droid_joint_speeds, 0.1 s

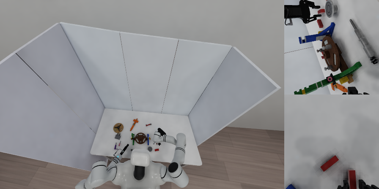R joints 54 92 -152 -85 -126 -72 -62, 307 -185 30, 11 -12 -99, -73 -69 0, 27. L joints 23 -100 144 79 152 -30 -66, 268 143 73, 81 -45 -39, -21 39 -89, 0. Camera -51 -41 1334, 63 2 -77, 2 -100 -2

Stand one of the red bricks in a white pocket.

[-0.03, 0.06, -0.04, 0.14, -0.04, 0.09, -0.05, 0.57, 0.00, 0.00, 0.00, 0.00, 0.00, 0.00, 0.00, 1.00]
